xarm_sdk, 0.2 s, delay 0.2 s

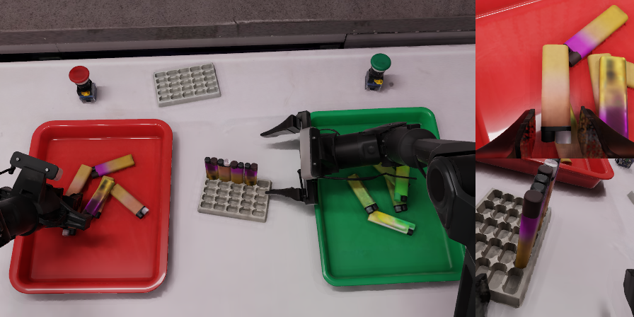R 386 -80 33, 12 88 -46, 97 0 24, 100. L 343 275 29, 54 -25 -81, -40 -92 2, 33. Camera -2 0 871, 43 -2 -90, -6 -100 0
right.set_servo_cartesian([385.8, -79.7, 33.3, 152.7, -58.7, 113.6])
right.set_gripper_position(848)
left.set_servo_cartesian([343.0, 275.2, 29.1, 178.5, -36.2, -22.6])
left.set_gripper_position(282)

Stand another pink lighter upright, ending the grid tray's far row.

right.set_servo_cartesian([384.8, -82.6, 28.6, 154.3, -57.5, 112.2])
right.set_gripper_position(849)
left.set_servo_cartesian([343.0, 275.2, 29.1, 178.6, -36.2, -22.7])
left.set_gripper_position(141)
